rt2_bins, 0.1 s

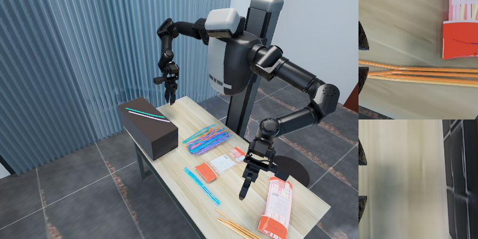R 269 -266 127, 12 0 -99, 1 -100 0, 39. L 386 530 131, 31 14 -94, 86 38 34, 21. Camera 892 769 997, -43 -63 -65, -83 56 0

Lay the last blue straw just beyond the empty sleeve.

0 128 128 128 128 128 128 143 124 112 138 127 128 129 196
